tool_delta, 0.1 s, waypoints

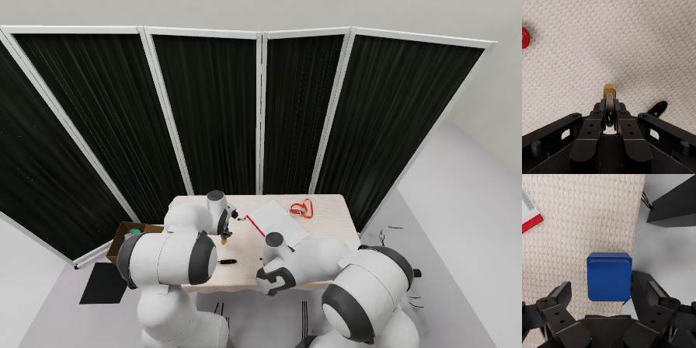R 67 1083 400, 0 100 0, 17 0 -99, 85. L -176 1045 570, 0 100 -1, 79 -1 -61, 8. Camera 1158, 1 71 70, 100 -2 0

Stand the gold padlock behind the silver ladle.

R500500499500499500500 L475459506500501501492
